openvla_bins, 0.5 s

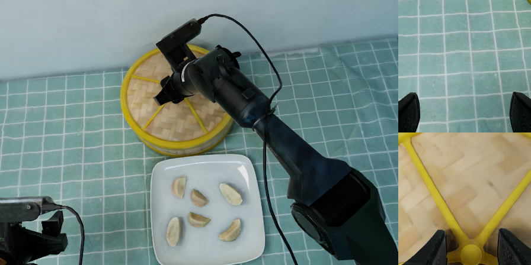R -47 -104 737, -31 -5 95, 79 -57 23, 35. L -273 147 586, -2 -28 96, 100 -3 1, 64. Camera 773, 0 -36 -93

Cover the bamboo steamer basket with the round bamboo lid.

145 135 85 135 123 130 92 128 128 128 128 128 128 164
